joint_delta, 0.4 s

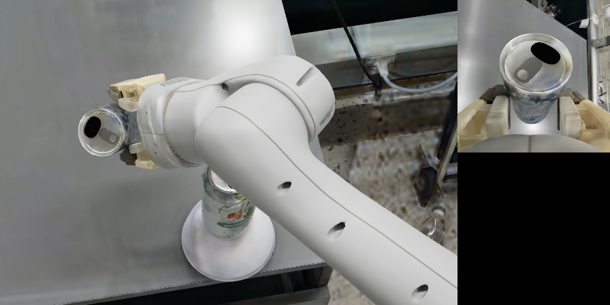R joints 4 13 40 63 -6 61 -67, 626 81 209, 48 53 -70, 78 11 62, 62. Camera 171 22 938, 48 -6 -87, -13 -99 0

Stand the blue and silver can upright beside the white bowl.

R492451533635482403805493
